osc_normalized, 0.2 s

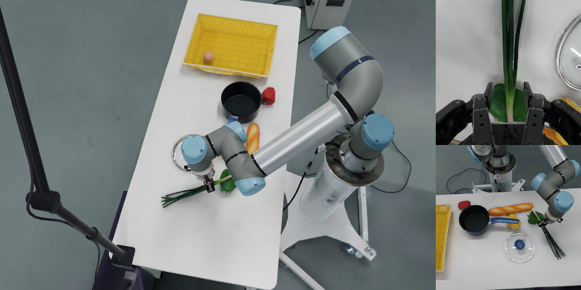R 362 493 90, -7 -12 -99, 84 -53 1, 44. Camera 36 826 1266, 30 -35 -89, -76 -64 0

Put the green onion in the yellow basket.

[0.002, -0.017, -0.094, 0.002, -0.002, 0.015, -0.02]
